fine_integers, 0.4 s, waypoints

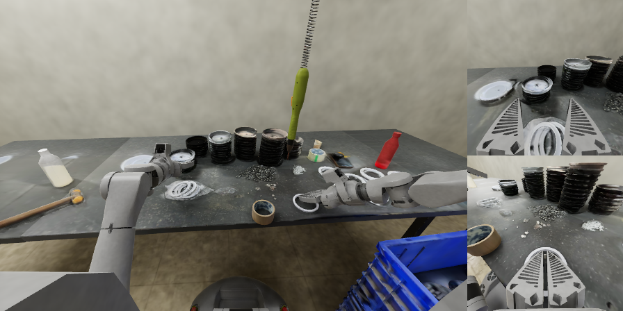R 332 -278 26, 59 48 -65, 63 -77 0, 6. L 436 278 144, 91 0 -42, 0 -100 -1, 119. Base. Camera -233 24 567, 87 0 -50, 0 -100 -1
33151,-27786,2646,-24755,-8842,-11317,636,43569,27817,14432,-26416,74,-16849,11851,0,0,0

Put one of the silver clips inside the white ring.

33381,-27893,3882,-24992,-8663,-11276,199,43592,27834,14431,-26407,72,-16847,11858,-11,-4,3
